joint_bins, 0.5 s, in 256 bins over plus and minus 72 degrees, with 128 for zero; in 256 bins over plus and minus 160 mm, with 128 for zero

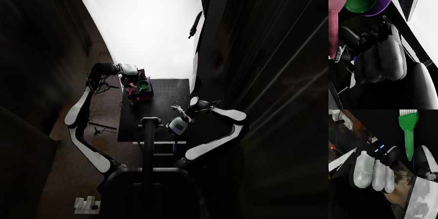R joints -30 -56 63 -116 79 -34, 277 -145 47, -7 -10 -99, 68 -73 3, 27, tips 36 98 70, 38 45 75, 23 74 6, 39 72 -7, 54 70 -19. L joints -9 -73 102 -48 58 117, 506 110 223, -59 -36 -72, 55 -83 -3, 13, tips 36 -94 73, 35 -54 74, 19 -74 13, 34 -73 -1, 48 -73 -14. Camera -162 -47 1163, 46 -2 -89, -7 -100 -1

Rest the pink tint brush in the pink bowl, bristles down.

128 128 128 128 128 128 91 128 128 128 128 128 128 128 128 128 128 128 128 128 128 128 135 130 124 121 123 133 0 128 128 128 128 128 128 128 128 128 128 128 128 128 128 128
